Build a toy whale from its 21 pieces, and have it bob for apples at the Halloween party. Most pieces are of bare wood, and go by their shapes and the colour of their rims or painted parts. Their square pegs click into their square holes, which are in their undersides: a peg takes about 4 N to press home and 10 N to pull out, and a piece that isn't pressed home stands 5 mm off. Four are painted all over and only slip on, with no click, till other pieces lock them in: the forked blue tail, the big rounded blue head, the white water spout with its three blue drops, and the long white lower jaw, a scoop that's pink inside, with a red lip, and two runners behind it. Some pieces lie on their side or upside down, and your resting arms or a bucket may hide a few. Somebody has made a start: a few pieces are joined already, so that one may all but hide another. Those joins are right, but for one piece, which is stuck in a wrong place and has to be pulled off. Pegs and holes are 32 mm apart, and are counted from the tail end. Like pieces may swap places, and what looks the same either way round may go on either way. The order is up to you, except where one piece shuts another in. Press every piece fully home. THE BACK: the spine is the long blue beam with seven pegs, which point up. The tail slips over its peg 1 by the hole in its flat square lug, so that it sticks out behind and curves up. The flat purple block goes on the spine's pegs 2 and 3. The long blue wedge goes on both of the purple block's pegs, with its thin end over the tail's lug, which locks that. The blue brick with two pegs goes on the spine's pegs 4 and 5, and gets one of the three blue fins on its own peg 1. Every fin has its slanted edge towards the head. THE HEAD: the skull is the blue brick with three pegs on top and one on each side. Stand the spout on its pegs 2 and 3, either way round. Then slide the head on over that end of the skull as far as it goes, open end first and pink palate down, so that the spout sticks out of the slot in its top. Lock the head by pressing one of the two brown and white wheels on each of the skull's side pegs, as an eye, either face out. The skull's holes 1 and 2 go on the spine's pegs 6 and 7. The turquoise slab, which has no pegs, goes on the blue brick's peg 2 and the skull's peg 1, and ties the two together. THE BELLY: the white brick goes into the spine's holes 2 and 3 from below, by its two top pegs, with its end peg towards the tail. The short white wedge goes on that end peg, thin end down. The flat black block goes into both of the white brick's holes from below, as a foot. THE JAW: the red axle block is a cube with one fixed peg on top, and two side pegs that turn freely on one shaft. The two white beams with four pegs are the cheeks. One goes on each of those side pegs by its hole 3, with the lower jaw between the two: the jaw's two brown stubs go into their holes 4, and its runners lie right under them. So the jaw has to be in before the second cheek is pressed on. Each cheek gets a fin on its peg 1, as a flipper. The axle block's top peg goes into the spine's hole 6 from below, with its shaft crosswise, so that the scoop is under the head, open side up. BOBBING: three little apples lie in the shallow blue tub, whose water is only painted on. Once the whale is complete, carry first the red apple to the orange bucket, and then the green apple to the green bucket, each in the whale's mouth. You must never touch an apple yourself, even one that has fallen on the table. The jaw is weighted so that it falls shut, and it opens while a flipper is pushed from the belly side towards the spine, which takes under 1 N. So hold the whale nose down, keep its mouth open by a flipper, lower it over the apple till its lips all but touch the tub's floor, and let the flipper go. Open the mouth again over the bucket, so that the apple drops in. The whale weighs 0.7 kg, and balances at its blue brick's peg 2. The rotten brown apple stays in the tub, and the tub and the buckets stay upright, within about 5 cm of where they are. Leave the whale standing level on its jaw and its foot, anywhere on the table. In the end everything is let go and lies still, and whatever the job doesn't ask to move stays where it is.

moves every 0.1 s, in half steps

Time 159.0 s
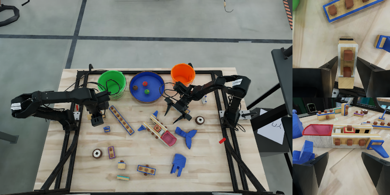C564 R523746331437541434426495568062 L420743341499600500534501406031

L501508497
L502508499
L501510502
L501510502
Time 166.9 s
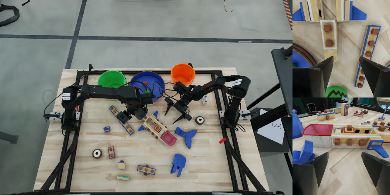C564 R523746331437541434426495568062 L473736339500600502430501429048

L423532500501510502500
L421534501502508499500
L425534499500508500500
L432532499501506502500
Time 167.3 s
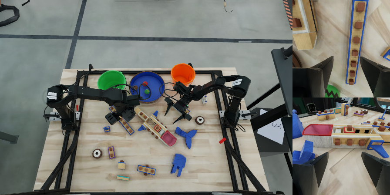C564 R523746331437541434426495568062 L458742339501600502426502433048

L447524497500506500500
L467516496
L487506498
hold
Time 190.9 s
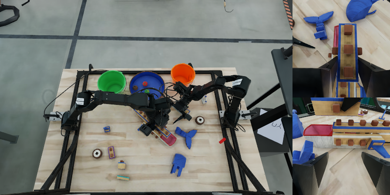C564 R523746331437541434426495568062 L512730317537587468433501426031

L503500512
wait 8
L500504500
L500512500
L498516504
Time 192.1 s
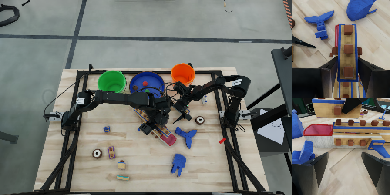C564 R523746331437541434426495568062 L512732317537587468433501426031

L497510502
L498504501
hold
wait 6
L500504500500498500490
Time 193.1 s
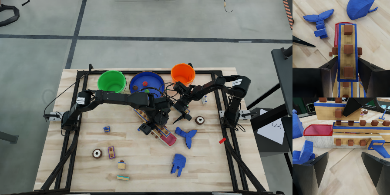C564 R523746331437541434426495568062 L512733317537587468433501426031

L499508503
L501512502
L501516502
L500512500
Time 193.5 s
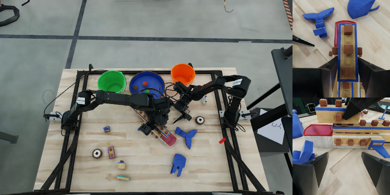C564 R523746331437541434426495568062 L512735318538587468433501425031

L498514501
L496512500499500503490
L494514501
L494516501500500504490
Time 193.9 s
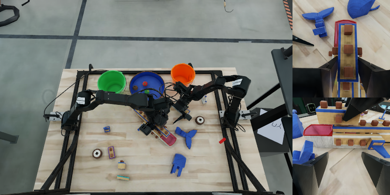C564 R523746331437541434426495568062 L512735318538586467433501425031

L493518500
L494518501501500506490
L491522501501498506490
L494518501501498506490
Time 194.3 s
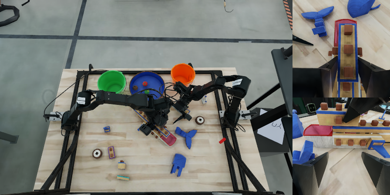C564 R523746331437541434426495568062 L512736318538587468433501425031

L491520501501500506490
L492518502
L492522502500500507490
L491522501500500507490
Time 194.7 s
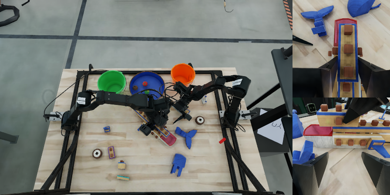C564 R523746331437541434426495568062 L512736318538587468433501426031

L489524502501498509490
L488528500501498509490
L488530503502500508490
L500500500500500500490
L500500500
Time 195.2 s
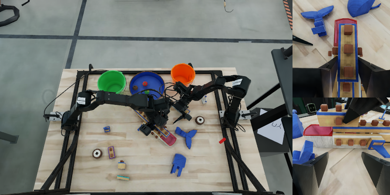C564 R523746331437541434426495568062 L512736318538587468433501426031

L495512499
L496512500
L496512500
L496512500
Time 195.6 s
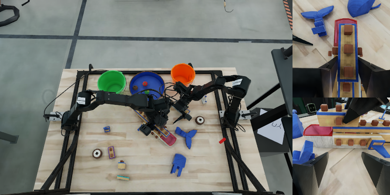C564 R523746331437541434426495568062 L512736318538587468433501425031

L498506501501500502519
L504498500500500500519
L499492503500500500515
L497476507
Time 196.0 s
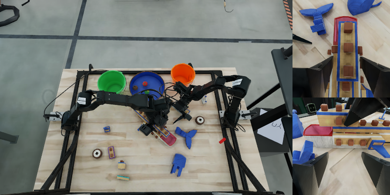C564 R523746331437541434426495568062 L511736318537587468434501425049

L492476510
L487480510
L489478509
L489478509
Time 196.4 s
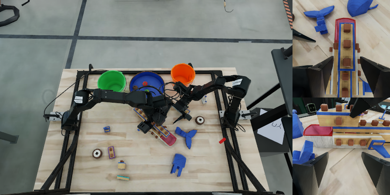C564 R523746331437541434426495568062 L509732320537587468434501425049

L475462508
L461450505
L452444501
L452444501
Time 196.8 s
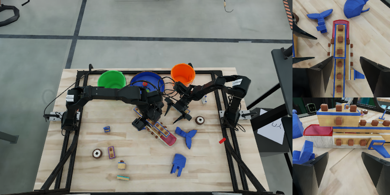C564 R523746331437541434426495568062 L502722321537587468434501425049

L472466500
L490490499
hold
hold
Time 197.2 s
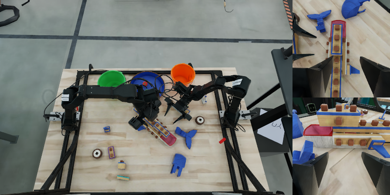C564 R523746331437541434426495568062 L499719321537587468434501425049

hold
hold
L498504492498504501500
L491518473495514499500
L477534446489528497500
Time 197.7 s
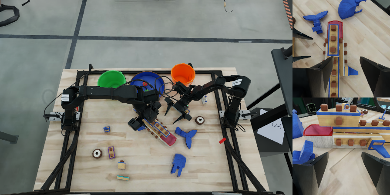C564 R523746331437541434426495568062 L498721317535586464430499429049

L460550422484542496500
L443554406477550493500
L426556397473554490500
L412556397469556488500
